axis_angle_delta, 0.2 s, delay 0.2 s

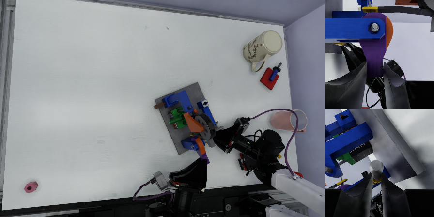R 277 -144 40, 53 72 -46, -49 -18 -85, 12. L 196 -64 115, 97 -22 1, -1 1 100, 24. Camera 297 199 700, 12 -23 -97, -2 -97 23

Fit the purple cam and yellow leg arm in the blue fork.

right position: 0.3 0.8 0.3; rotation: -0.33 -0.94 0.06 2.5; gripper: 0.0
left position: 0.0 0.0 0.0; gripper: 0.0
